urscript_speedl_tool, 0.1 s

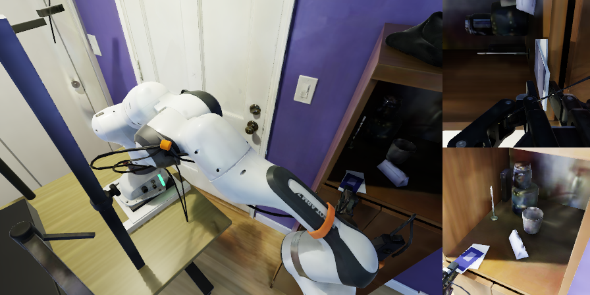R 375 535 395, 49 -1 87, 0 100 1, 21. Camera 811, 0 67 74, 100 0 0

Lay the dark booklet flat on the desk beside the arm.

speedl(in_tool([0.000, 0.000, 0.000, 0.04, 0.02, -0.02]), a=5)
rq_move(197)
